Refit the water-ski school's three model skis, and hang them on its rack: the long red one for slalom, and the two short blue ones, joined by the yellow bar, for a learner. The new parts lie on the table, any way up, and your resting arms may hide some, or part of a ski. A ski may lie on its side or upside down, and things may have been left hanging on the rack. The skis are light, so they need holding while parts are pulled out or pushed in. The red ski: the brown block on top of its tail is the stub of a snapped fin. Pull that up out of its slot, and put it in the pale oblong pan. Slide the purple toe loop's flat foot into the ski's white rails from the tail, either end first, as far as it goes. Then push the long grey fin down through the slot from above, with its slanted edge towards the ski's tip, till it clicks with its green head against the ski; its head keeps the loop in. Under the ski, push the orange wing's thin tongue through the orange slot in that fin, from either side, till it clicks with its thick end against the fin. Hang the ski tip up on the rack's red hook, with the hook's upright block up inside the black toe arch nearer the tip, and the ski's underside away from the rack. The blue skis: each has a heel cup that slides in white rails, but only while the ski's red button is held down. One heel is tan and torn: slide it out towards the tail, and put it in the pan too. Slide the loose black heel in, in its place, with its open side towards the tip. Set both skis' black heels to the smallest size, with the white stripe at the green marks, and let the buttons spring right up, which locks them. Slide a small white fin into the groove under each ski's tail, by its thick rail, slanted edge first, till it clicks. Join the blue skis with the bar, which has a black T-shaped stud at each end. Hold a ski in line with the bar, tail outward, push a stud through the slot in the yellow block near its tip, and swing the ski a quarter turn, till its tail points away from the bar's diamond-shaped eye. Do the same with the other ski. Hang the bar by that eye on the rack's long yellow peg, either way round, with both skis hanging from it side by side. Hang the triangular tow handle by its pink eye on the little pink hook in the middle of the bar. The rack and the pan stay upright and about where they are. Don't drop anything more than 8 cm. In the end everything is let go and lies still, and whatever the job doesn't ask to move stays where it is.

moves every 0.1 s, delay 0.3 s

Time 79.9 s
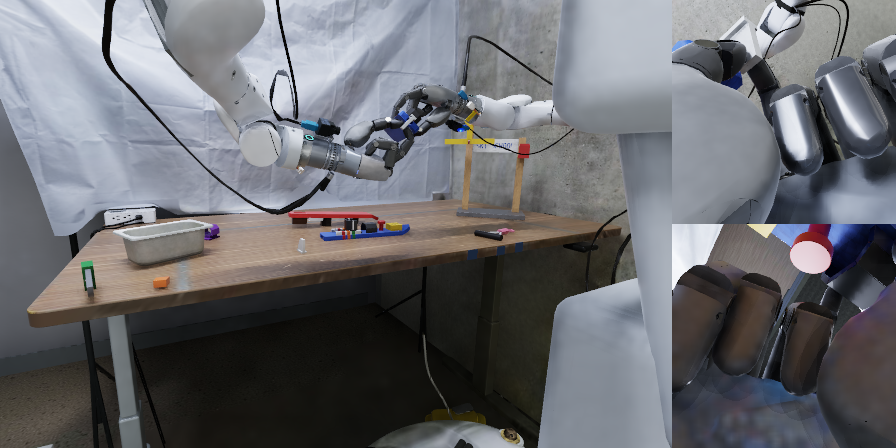C511 R537483470428569495569572494041e665472449 L531487429573433512568572485003e467460341

R500499495 L499501503
R500499495 L499501503
R500499495 L499501503
R500499495 L499501503
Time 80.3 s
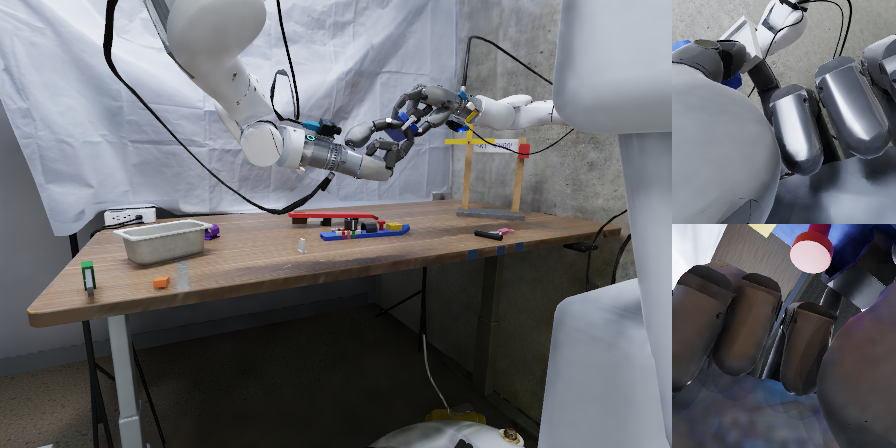C511 R537484471428569496569572493041e665472449 L532487430573433512568572486003e467461341

R500499495 L499501503
R500499495 L499501503
R500499495 L499501503
R500499495 L499501503
R500499495 L499501503
R500499495 L499501503
R500499495 L499501503
R500499495 L498501503
R500499495 L499501500
R500499495 L500501497
R500499495 L500501497
R500499497 L500502497500500500499
L500501495
L500502496
R500501502 L499502499
R500501504
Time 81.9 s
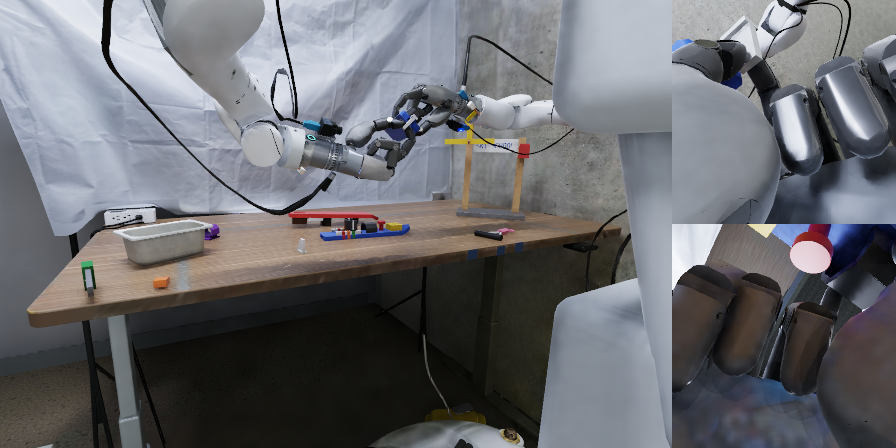C511 R537483469428569495569572494041e665472449 L532487429573433512568572486003e467460340

R500501504
R500501503
R500501502
hold
hold
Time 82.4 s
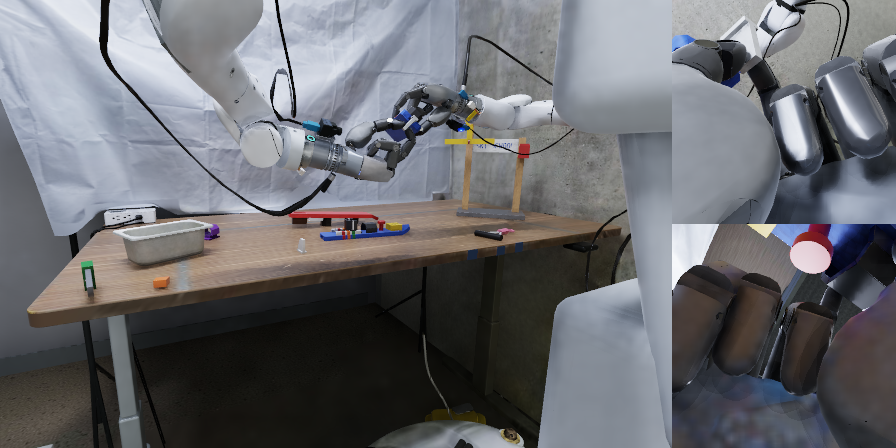C511 R537483469428569494569572494041e665472449 L532487428573433512568572486003e467459339

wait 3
L501500502
L501499505499499500499
L501500505
L501500506499499500499
L500499507499498500499
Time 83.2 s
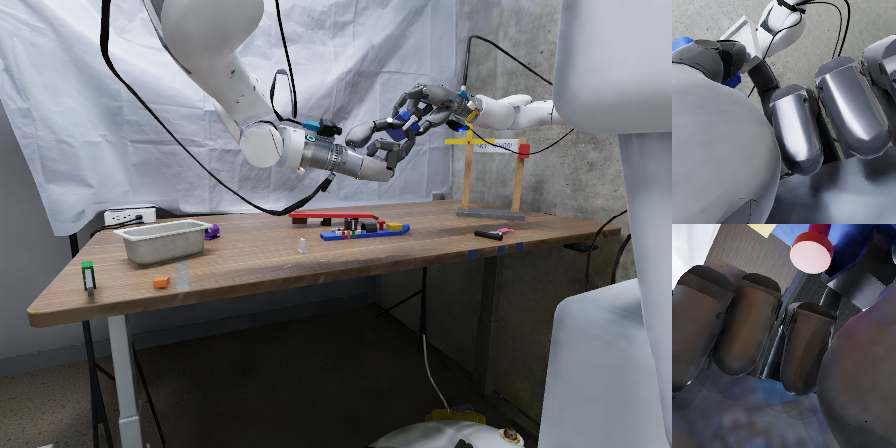C511 R537483469428569495569572494041e665472449 L532487429573433513568572486003e467460339

R500499497 L500499506
R499499498 L499501503
R499499497 L499501502
R499499497 L499500502
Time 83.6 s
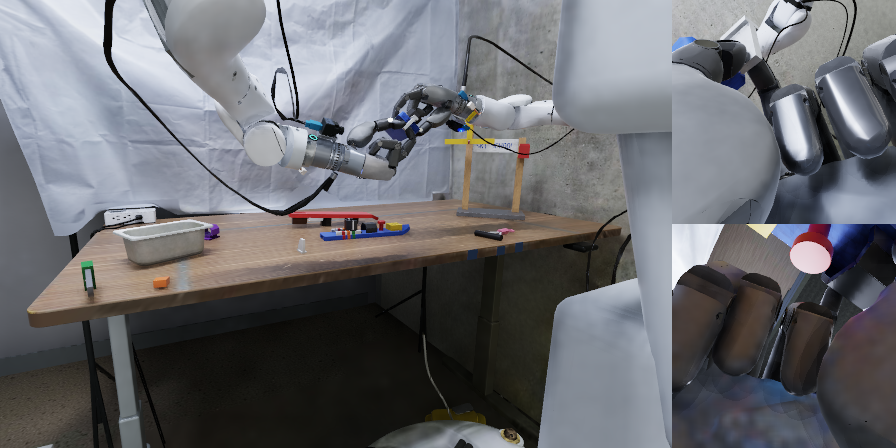C511 R537483470428569496569572494041e665472449 L533487430573433515569571485003e467460340

R499499497
R500499497
R500499497
R500499497
R500499498
R500499498
R500499497
R500499497
R500499498
R500499498
R500499497 L499500497499500501499
R500499497 L499500494
R500499498 L499500494
L500500494499500499499
L500500493
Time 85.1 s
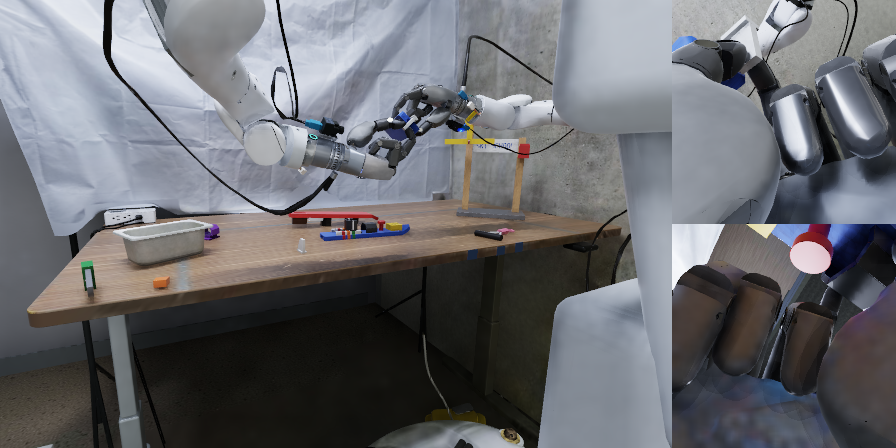C511 R537483470428569495569572494041e665472449 L532487430573433516568571485003e467460340

R500500503 L500500493
R500500503 L499502494
R500500503 L497503496
R500501503 L498502497
